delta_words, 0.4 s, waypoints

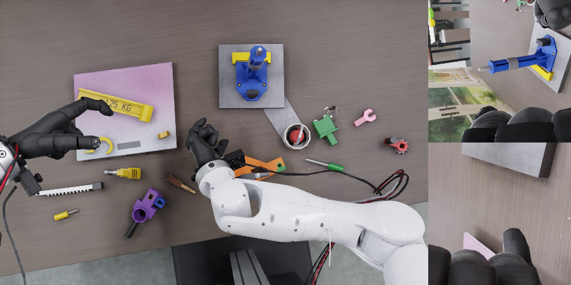R -1 1077 120, 35 87 36, 73 -1 -68, 52, tips -4 -108 201, 4 -178 198, -3 -123 118, 10 -123 107, 23 -120 99. L -203 780 71, 99 6 -12, 4 74 68, 74, tips -50 97 200, -42 187 201, -27 122 116, -12 121 111, 6 120 104. Camera 1167, 0 100 8, 100 0 0

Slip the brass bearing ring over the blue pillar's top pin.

R left 46 down 4 near 29 tipnear 1 ccw 26 open 2t500500500i500500500l500500500 L right 0 tipaway 0 open 1t500500500i500500500
